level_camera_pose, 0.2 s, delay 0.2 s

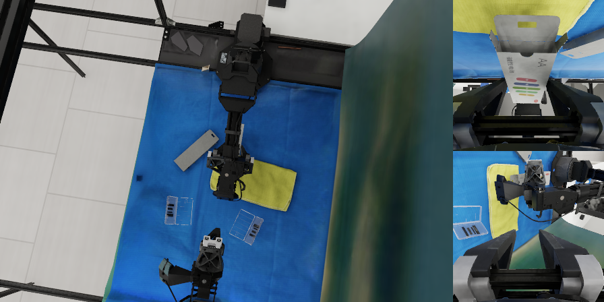R -33 1004 -46, 12 64 76, 9 -77 63, 31. L 18 1228 239, 10 69 72, -99 0 14, 53. Camera 1302, 0 98 18, 100 0 0
R492751239512564576509423563031 L505807310510569572401500514053

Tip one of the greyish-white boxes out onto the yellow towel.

R492751239512564576509423563030 L505808310511564576401500514043
